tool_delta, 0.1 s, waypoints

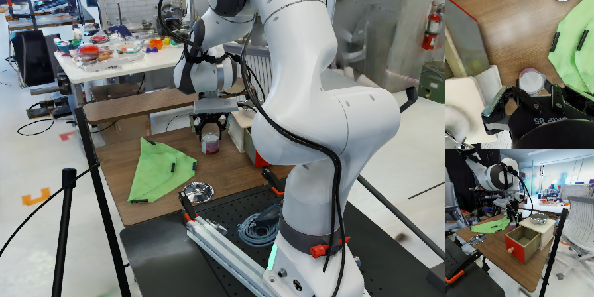R -45 694 1176, -1 100 0, -99 -1 -17, 65. Camera 743, 0 53 85, 100 0 0

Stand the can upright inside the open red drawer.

R501498476500500501465
